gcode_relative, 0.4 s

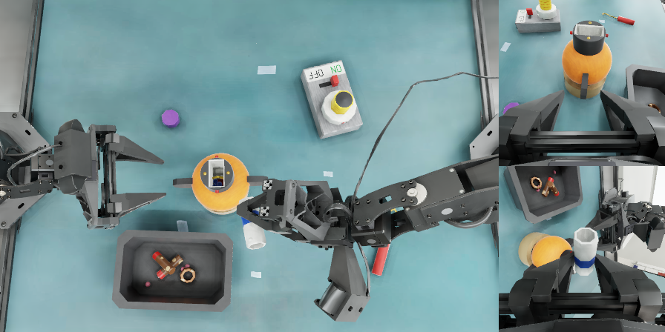R -99 19 209, 1 80 -59, 14 59 80, 23. L -31 171 109, 7 -89 -45, -99 -11 6, 47. Camera -151 35 781, 20 -2 -98, 0 -100 2

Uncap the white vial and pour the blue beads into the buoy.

T1 G91 G1 X-10.8 Y-6.1 Z-8.8 A0.4 B9.3 C-0.6 S0.0
T2 G91 G1 X-0.6 Y0.7 Z-9.2 A0.3 B0.0 C-2.1 S48.1
